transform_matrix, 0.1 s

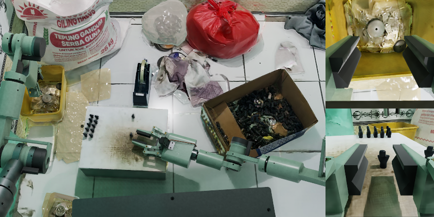R 430 94 147, 40 91 -12, 92 -40 0, 25. L 646 444 162, 12 6 -99, 99 -3 11, 45. Camera 13 37 1355, 40 -2 -92, -6 -100 0
right matrix: 0.044 0.915 0.400 0.430 0.111 -0.403 0.909 0.094 0.993 0.004 -0.120 0.147; gripper: 0.025
left matrix: 0.025 0.993 0.116 0.646 0.998 -0.033 0.062 0.444 0.065 0.114 -0.991 0.162; gripper: 0.045

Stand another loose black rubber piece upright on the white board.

right matrix: 0.088 0.916 0.392 0.413 0.223 -0.402 0.888 0.051 0.971 0.010 -0.240 0.173; gripper: 0.027
left matrix: 0.025 0.993 0.116 0.647 0.998 -0.032 0.062 0.444 0.066 0.114 -0.991 0.162; gripper: 0.046
